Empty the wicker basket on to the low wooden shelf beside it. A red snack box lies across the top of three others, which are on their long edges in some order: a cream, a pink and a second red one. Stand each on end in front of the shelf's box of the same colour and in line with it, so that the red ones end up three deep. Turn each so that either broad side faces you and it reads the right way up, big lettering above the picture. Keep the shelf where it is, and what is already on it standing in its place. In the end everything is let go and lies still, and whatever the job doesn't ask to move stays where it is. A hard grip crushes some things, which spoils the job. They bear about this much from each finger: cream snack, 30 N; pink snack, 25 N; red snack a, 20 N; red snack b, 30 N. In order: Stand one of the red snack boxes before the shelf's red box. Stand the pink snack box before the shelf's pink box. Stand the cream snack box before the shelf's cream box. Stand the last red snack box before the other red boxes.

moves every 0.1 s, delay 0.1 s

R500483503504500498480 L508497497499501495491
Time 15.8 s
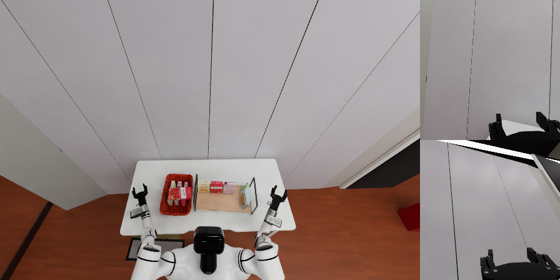C552 R621775368541456580591518463062e574763286 L383804384460489591592490539063e427768280

R499466506509499496480 L516493493499501490491
R499457506512499494487 L523490484499501483494
R499458504511499494500 L529489480497502479500
R498458503511499494500 L532488480497502477500
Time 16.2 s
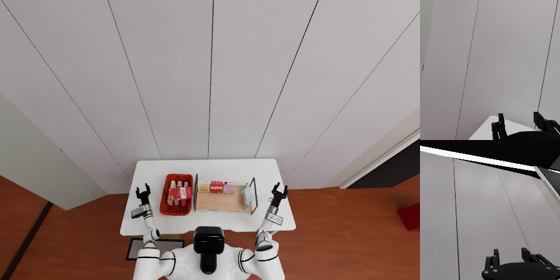C552 R620763370538445574592517466043e574763287 L391800382462497592590475536054e429770264

R498458502512499495500 L532487480497502477500
R490473501500493496500 L533487481498502477500e533497465
R482487502488487496500 L533486481498501477500e530494471
R477498497480485496500e488518406 L534489482498502476500
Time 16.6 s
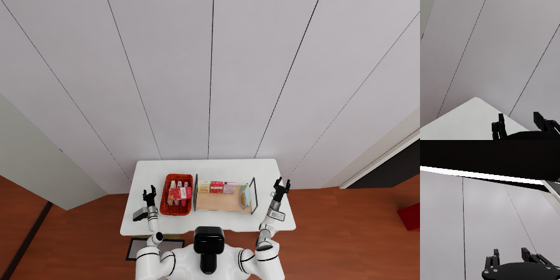C552 R617749372527437573596513476043e575764279 L407794375468513594579448534054e438769246

R474496495477484496500e501504414 L533489482498502475500
R476496495477484496500e515492427 L535492482496502474500e449484480
R481498495479486495500 L540498479494503472500e447482483
R483499497481486494500 L545507476493504471500e461484485
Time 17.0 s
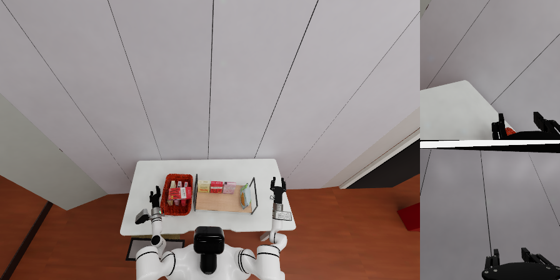C552 R606747372505460592600505497043e579763252 L422789369477523595558425532054e434766239

R481497499482486494500 L536505479495504477500
R481497499482486494500 L531505483497503480500
R480497499482485494500 L534507484497503479500
R483497499485487495500 L536509483497503479500
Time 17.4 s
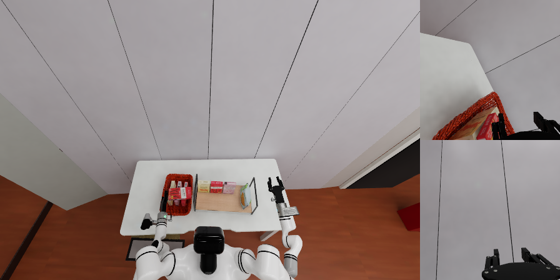C552 R599745372486481597599501515043e594752242 L435791363490533594536413534054e426761234

R486497500487489495500 L536509483497503479500
R490499500490492496500 L530509485497502481500
R493498500494494497500 L525508488498501484500
R495500500497497499500 L518506491499501489500
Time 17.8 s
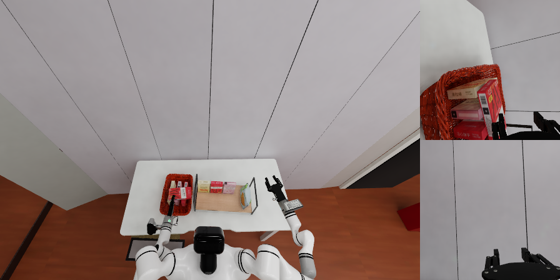C552 R593744372471499596596500529043e608736240 L450794356505537593509407536054e427759230

R498500500 L513505493499501492500e498497497
L506503496499500496500e494498500
L502502499
hold
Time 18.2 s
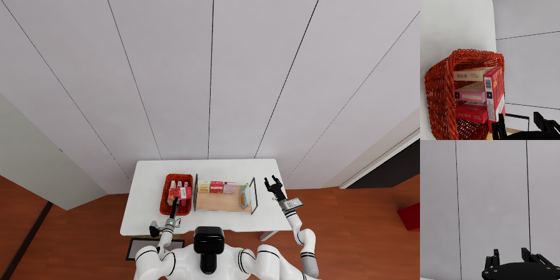C552 R593744372470500595595500530043e610734241 L454796355508537592503407537054e428758229

hold
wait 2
R490501496499495499500 L501514507
R479502492498490497500 L503527514
R466502486497484495500 L504530517
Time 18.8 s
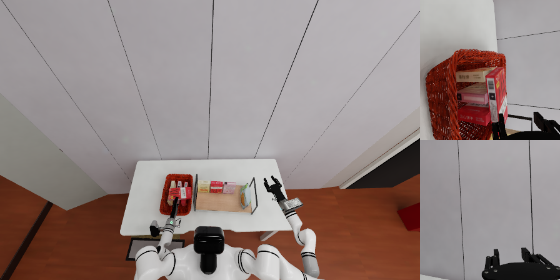C552 R590745370466501594594500534043e611732241 L453800356508538592503407538054e429760230

R457502482496480494500 L506526518
R454502481496478494500 L505520520
R454503481496477494500 L505514522
R455503481496478493500 L505508523
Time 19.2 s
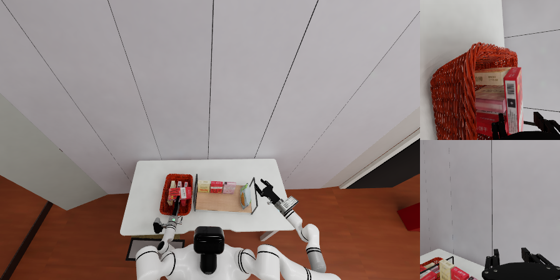C552 R573746363441509581581497559043e616724246 L454810363507538592503408538054e435765237

R455502481496478493500 L505507523
R454502481496478494500 L504500516501500499462e488505518
R455502481496478494500 L503494508500500499462e482501512
R455502480497477493500 L500490504501502503473
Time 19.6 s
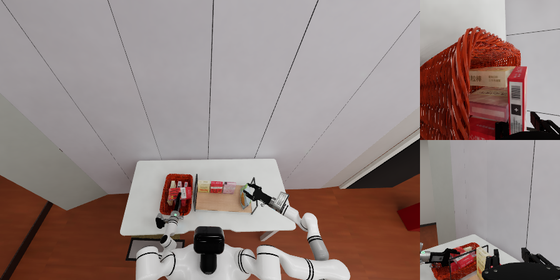C552 R555747355421519558559496581043e620717256 L456812370508538592501407538034e433768244

R455502480497477493500 L499490504500500501490
R455502481497477494500 L500491504500500500494
R455501481497478494500 L501490504501500500495
R460501483497481495500 L500494502500500500495e486498507
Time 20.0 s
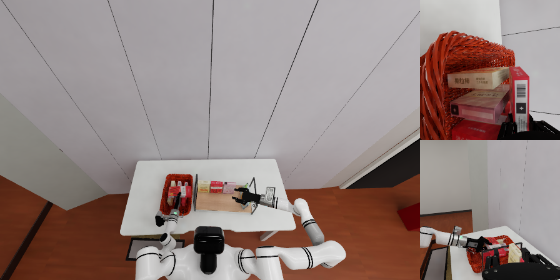C552 R537749347409529530530498595043e622712271 L456809372508538592503407538021e428768247

R466500485498483495500 L501496501500501500495e486498507
R476500490499487497500 L494478497501501502506
R482499493500491498500 L489460492
R491501496500496499500 L493451494495503496500e442476525
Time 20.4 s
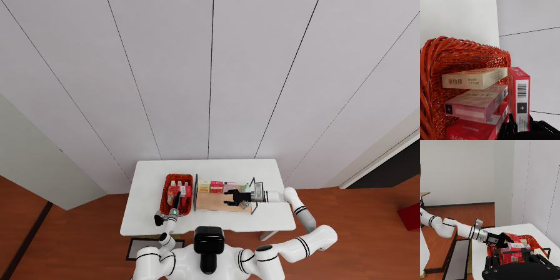C552 R525749342407535510510500599043e619710284 L455803371508538592503407538020e421765250

R496500498 L498453497489506493500
L507449503486510492500
L510449507484511491500
L514451506484512491500
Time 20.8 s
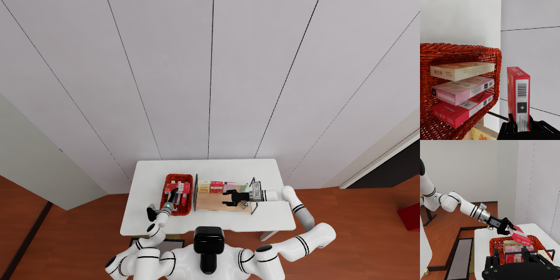C552 R524749341407536508508500600043e619710286 L455783370522554581493418556020e396746269

L514454504484511491500
L515459501483510490500
L516464498483509490500e491423521
L520471493483508489500
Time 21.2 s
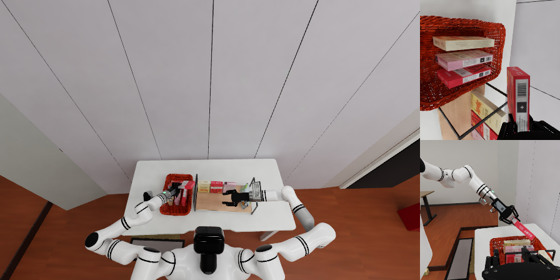C552 R523749341407536507508500600043e619711286 L462770369541566563492434575020e386721285

L523476490484508488500
L530485482482508487500
L534492477481508487500
L540495473482509487500
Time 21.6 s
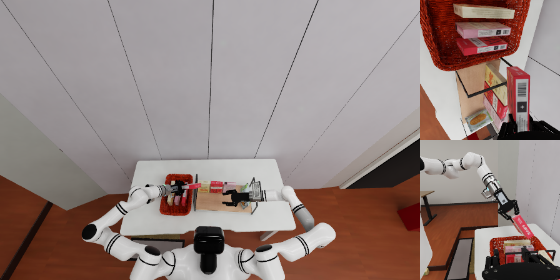C552 R523749341407536507508500600043e619711286 L473763362560571536493459591020e388711293

L541497472482509487500
L541499470482510487500
L541499470481510487500
L536499473483508489500e519527519
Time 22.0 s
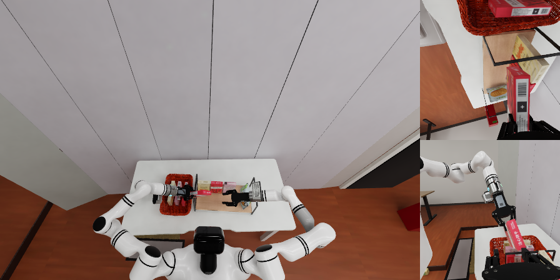C552 R523749341407536507508500600043e619711286 L488763350575565510501485599020e393718301

L532498477486507490500e518526515
L523499483491505492500
L517498488493504495500
L509498494496502497500
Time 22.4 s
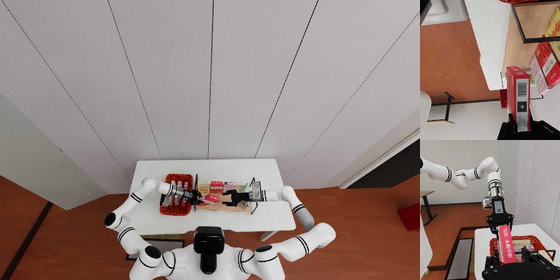C552 R523749341407536507508500600043e619711286 L497763344581559496506498600020e398724306

L504498498
hold
hold
hold
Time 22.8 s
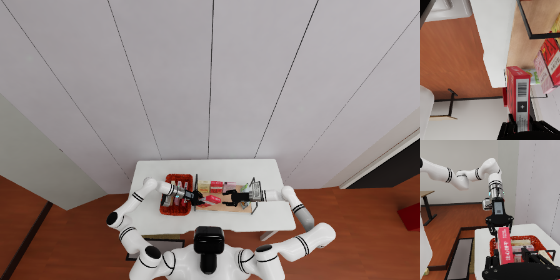C552 R523749341407536507508500600043e618711287 L498763343582557494508500600020e399725307

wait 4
R482507501500498498500
R464514502501497496500
R466510502502497498494
R476506502501499500494
R489504501500500500476
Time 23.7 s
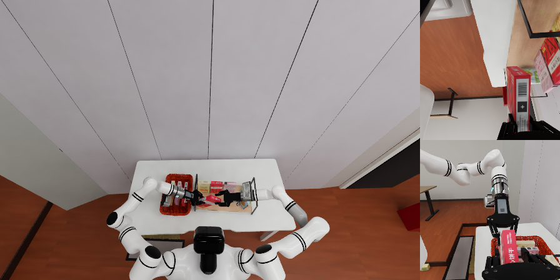C552 R512754342408539505505499600037e616712293 L499762343582557493508500600020e399726307

R496501500500500500479
R500500501500500500487
hold
hold
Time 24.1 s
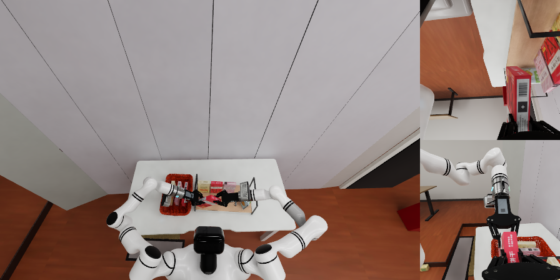C552 R511754342408539505505498600019e615713294 L499762343582557493508500600019e399726307

R500500501
L500500500500500500521
L500500500500500500521
R508501500 L488492501500500500515
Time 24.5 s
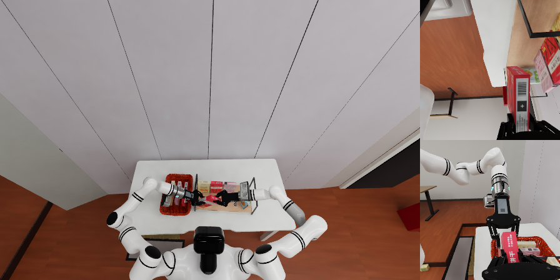C552 R511754342408539505505498600019e615713294 L499762343582557493508500600030e399725306

R517502501500500498500 L476483502
R516509508499501489500 L473497509506506505500
R511515514499501481500 L477515513511514510500
R505517518500500478500 L481521515512517511500
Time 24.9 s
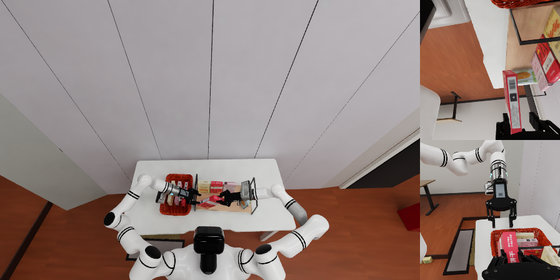C552 R516759344414551504505501600020e614707297 L489762346578562490518493598039e400721308

R503516519500500478507 L484519515512517511500
R501519522501499477500 L484519515511517511500
R501521524501499477500 L484518515512517511500
R499522524500499478500 L484519515512517511500e522495516
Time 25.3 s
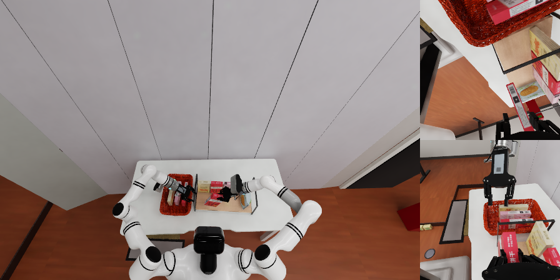C552 R518767351433574504506501600020e606696307 L482769351566574485541482590039e407718316

R498523523500499478500 L484519514512517511500e521496514
R497522521500498483500 L484520513511517510500
R496521519500498488500 L483520514512517510500
R498524519499499494500 L483520516512516511500
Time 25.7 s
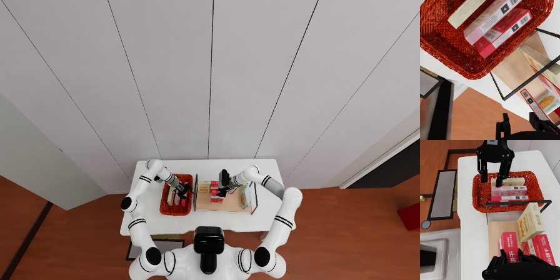C552 R518778362457590503506500600020e590692320 L474779357548587485567475570039e415715321

R497525519 L483520516512517511500
R499522515 L483520516512517511500
R499517510 L482520516513516511500
R499509504 L482520517513517511500
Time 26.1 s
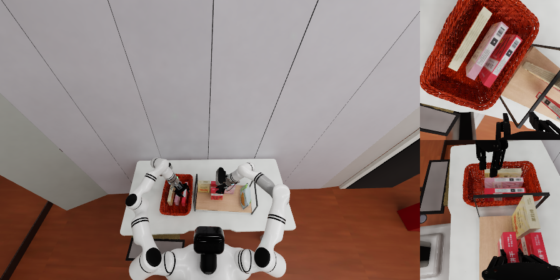C552 R517785368458591502505500600020e583697324 L467786363533594490583476550039e419714323

R500504500 L481521516512517511500
L481521516512517511500
L482521516513517510500e496512497
L481521515513517510500e494514495
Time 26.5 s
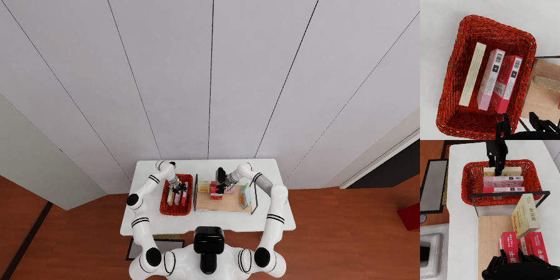C552 R517786368458591502505500600020e582699325 L459794370517599502596483523039e419716323

L481522514512517510500
L484519512510515509500
L487515511509512508500
L491511508507509506500
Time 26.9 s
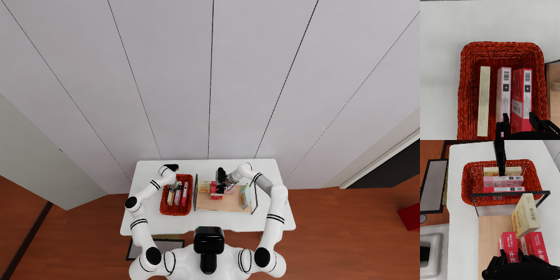C552 R517787368458591502505501600020e582699325 L452802376505599516600495499039e416720321

L493508506504507504500
L496504503502503502500
L498501501
hold
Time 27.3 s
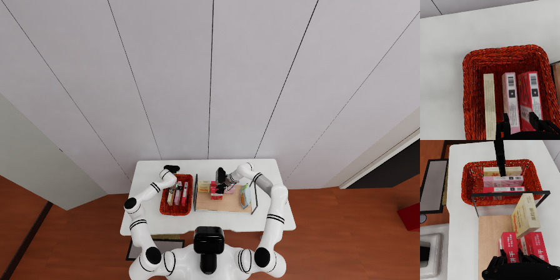C552 R517787368458591502505501600020e582699325 L450805377502598520600500491039e415721320

hold
hold
R500506506500500502500 L500514503
R499513511500499503500 L500528505
R499514507 L501532503
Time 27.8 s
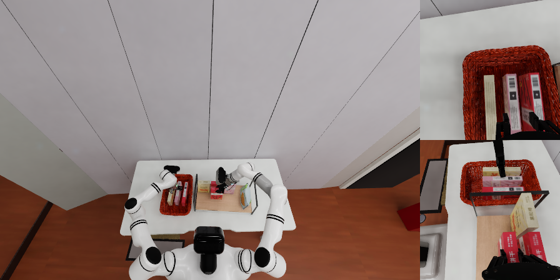C552 R518788370457590502505500600020e582701325 L450808379502598521600500491039e416723320

R497510501 L502526503
R498505500 L502521503
L502520503
R499499500500500500514 L502512502500500500476
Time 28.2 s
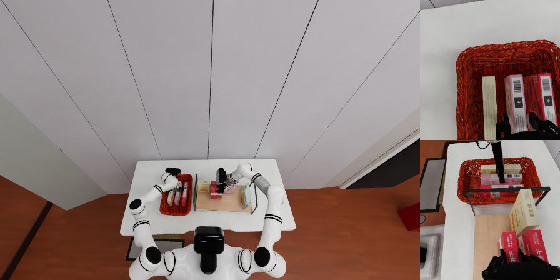C552 R517792371456590501504501600020e580704326 L450819380502598521600500491039e419728320

R499499500500500500512 L501505500500500500475
R499497500500500500507 L501501500500500500483
R499495500 L500501500500500500494
R503479499
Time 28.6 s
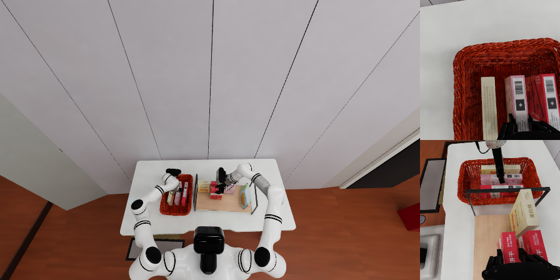C552 R517792371456590501504501600032e581703325 L450820380502598521600500491019e420729320

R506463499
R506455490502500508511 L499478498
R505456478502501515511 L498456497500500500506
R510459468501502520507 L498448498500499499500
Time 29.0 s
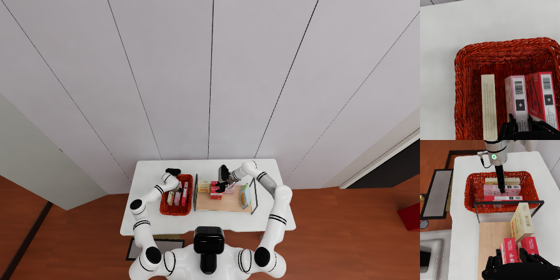C552 R518776366446584502504500600041e591698319 L450813379502598520600500492020e418726321

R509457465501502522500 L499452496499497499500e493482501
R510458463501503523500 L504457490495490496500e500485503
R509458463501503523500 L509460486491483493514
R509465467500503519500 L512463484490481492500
